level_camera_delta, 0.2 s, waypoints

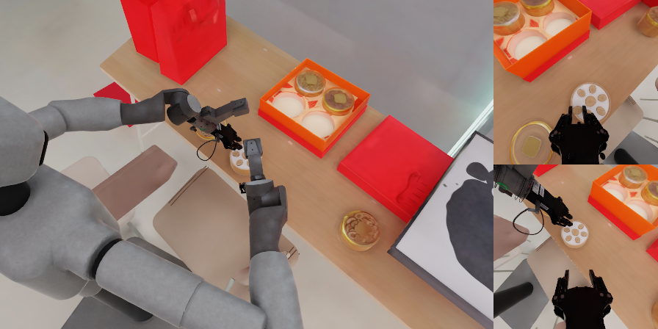R 18 984 520, -6 82 57, 99 0 11, 50. L -33 1033 705, 59 80 7, 13 -1 -99, 24. Camera 1096, 0 86 51, 100 0 0

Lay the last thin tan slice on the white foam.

R500500500500500500501 L510501497502500499495
